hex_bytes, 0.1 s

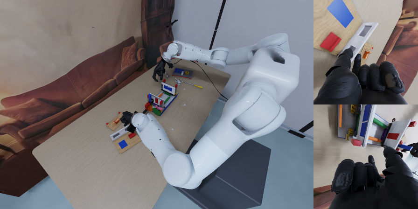R 26 686 864, -8 52 -85, 60 -66 -46, 43, tips 1 -124 193, 2 -174 196, -6 -136 119, 4 -135 105, 26 -135 103. L -194 784 502, -18 98 -13, -59 0 81, 21, tips 19 138 189, 20 169 186, -2 143 106, 14 142 90, 40 133 86. Camera 843, 0 75 67, 100 0 0

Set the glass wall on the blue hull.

8008008008008008007FD8008008008008008008008008008008008008008008008227FC80180171A800C0A800800800800800800800800800800800800800800800
